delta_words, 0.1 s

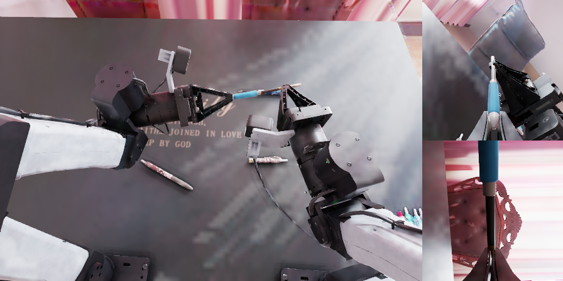R 130 378 272, -20 2 98, -1 -100 2, 3. L 12 377 262, 98 1 18, 12 -75 -64, 9. Camera 557, -3 91 42, 100 3 0

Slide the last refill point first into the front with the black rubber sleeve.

R left 14 near 3 cw 1 close 3 L right 0 tipaway 0 close 9
